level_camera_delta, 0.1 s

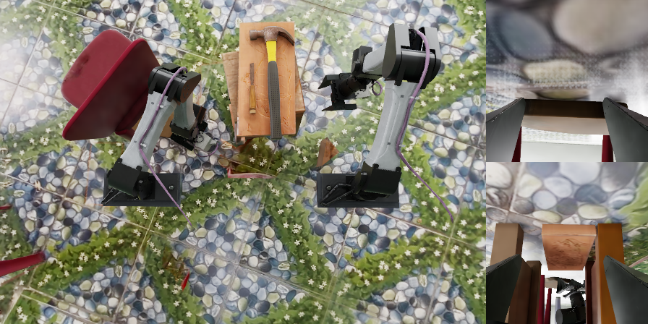R 276 1043 339, -24 97 -4, 14 -1 -99, 87. L -302 1148 255, -23 95 19, -52 4 -85, 81. Camera 1161, -4 100 9, 100 4 0

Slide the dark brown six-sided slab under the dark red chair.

R500500500500500500501 L476494505501506511501
